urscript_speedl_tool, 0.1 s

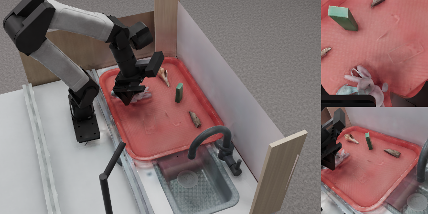R -98 870 918, 32 94 -10, -29 0 -96, 68. Camera 904, 0 71 70, 100 0 0

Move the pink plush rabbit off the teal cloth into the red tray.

speedl(in_tool([0.005, 0.002, -0.001, 0.00, 0.00, 0.00]), a=5)
rq_move(23)
